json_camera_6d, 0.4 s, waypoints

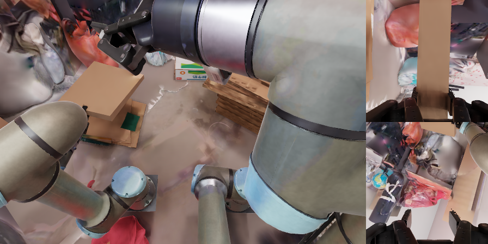R -95 -150 281, -76 -36 54, -48 87 -9, 60. L -461 -53 1003, 16 -79 60, 2 -60 -80, 41. Camera 1202, 1 -49 -87
{"right": {"position": [-0.095, -0.150, 0.281], "rotation": [0.436, 0.327, 0.839, -0.480, 0.873, -0.091], "gripper": 0.060}, "left": {"position": [-0.461, -0.053, 1.003], "rotation": [-0.988, -0.137, 0.076, 0.022, -0.603, -0.797], "gripper": 0.041}}

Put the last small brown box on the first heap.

{"right": {"position": [-0.095, -0.150, 0.281], "rotation": [0.436, 0.329, 0.838, -0.480, 0.872, -0.092], "gripper": 0.060}, "left": {"position": [-0.369, -0.156, 0.904], "rotation": [-0.979, -0.177, 0.102, 0.021, -0.587, -0.809], "gripper": 0.001}}
